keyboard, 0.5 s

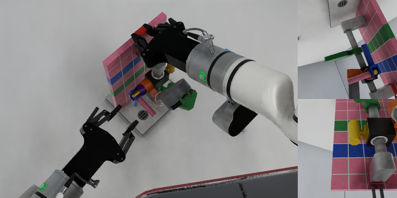R -8 529 319, -60 50 62, -72 0 -70, 19. L -45 593 187, 57 19 80, -73 -33 60, 32. Camera 831, 0 93 36, 100 0 0

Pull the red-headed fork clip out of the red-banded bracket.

R> d5 r14 l1 x19
